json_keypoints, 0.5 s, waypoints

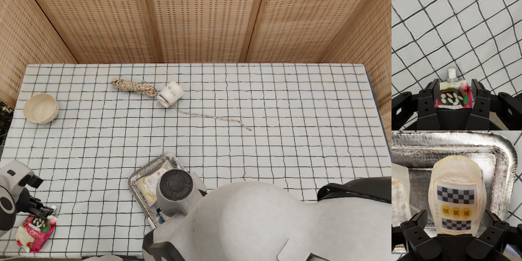R 215 76 24, -8 9 -99, -77 -63 0, 85. L 192 466 80, -6 -7 -100, -43 -90 9, 48. Camera 152 0 874, 37 3 -93, 7 -100 0
{"right": {"points": [224.5, 65.3, 143.6, 255.3, 109.4, 24.3, 174.5, 43.0, 24.7]}, "left": {"points": [199.2, 474.7, 200.0, 177.8, 435.5, 83.5, 207.0, 496.7, 77.5]}}

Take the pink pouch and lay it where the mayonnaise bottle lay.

{"right": {"points": [222.5, 62.4, 146.0, 253.3, 106.8, 26.7, 172.6, 40.0, 27.0]}, "left": {"points": [201.4, 477.0, 199.5, 179.7, 438.0, 83.0, 209.1, 499.4, 77.0]}}
